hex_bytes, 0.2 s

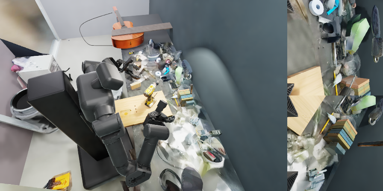R 183 929 506, 57 61 55, 73 -7 -68, 90. L -22 1006 961, 81 58 7, 8 1 -100, 108. Camera 1203, 0 81 58, 100 0 0

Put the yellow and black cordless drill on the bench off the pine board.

8C46148A98117E17D829B800800800800800800000
